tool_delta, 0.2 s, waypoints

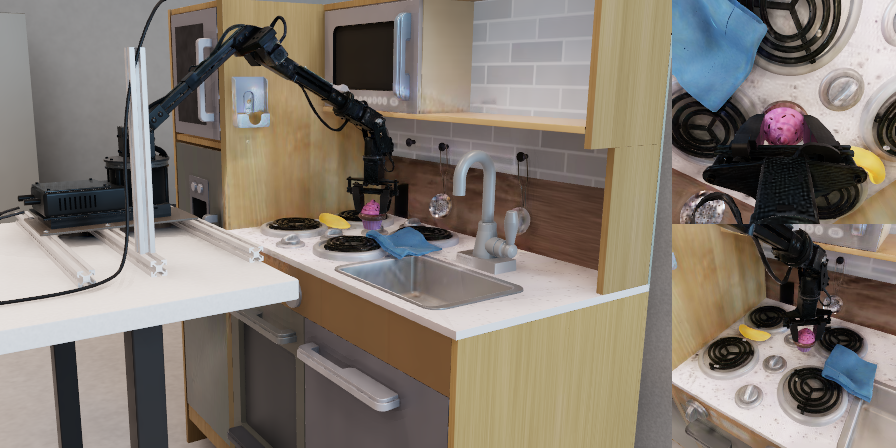R 69 248 1339, -1 100 1, -94 -1 34, 36. Camera 311, 0 21 98, 100 0 0

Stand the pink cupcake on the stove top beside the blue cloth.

R503500510500502501494
